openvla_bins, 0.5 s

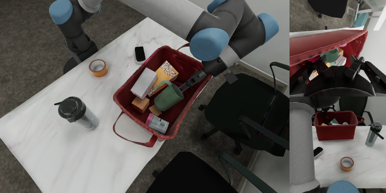R 153 -36 513, -65 56 50, -46 23 -86, 85. Camera 603, -1 -45 -89

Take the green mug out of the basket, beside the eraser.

126 130 130 128 129 127 131
